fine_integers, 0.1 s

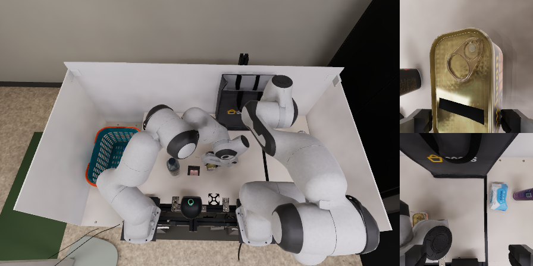R 335 -282 421, 3 -2 -100, 0 -100 2, 78. L 258 -71 67, -14 54 -83, 5 -83 -55, 64. Camera -192 -5 1287, 47 0 -88, 2 -100 1
33491,-28181,42071,31193,7,480,7800,25836,-7116,6705,-25515,-1218,1533,6419

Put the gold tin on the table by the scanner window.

33488,-28183,42067,31193,6,478,7800,26929,-6693,4688,-25364,-1448,1120,2441
